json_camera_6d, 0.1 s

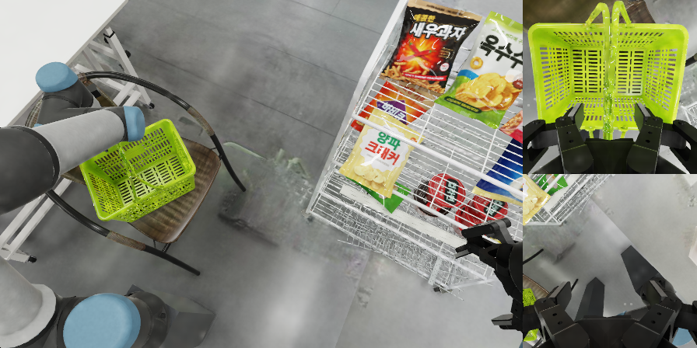R 302 154 473, -4 41 91, 33 86 -38, 85. L -430 -94 1009, 7 41 91, 86 -48 15, 58. Camera 1656, 0 -39 -92
{"right": {"position": [0.302, 0.154, 0.473], "rotation": [0.943, -0.289, 0.167, 0.332, 0.864, -0.379], "gripper": 0.085}, "left": {"position": [-0.430, -0.094, 1.009], "rotation": [-0.500, -0.776, 0.386, 0.864, -0.481, 0.152], "gripper": 0.058}}

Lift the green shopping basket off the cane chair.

{"right": {"position": [0.302, 0.154, 0.473], "rotation": [0.943, -0.289, 0.168, 0.332, 0.864, -0.379], "gripper": 0.085}, "left": {"position": [-0.432, -0.087, 1.029], "rotation": [-0.492, -0.781, 0.384, 0.869, -0.471, 0.156], "gripper": 0.040}}
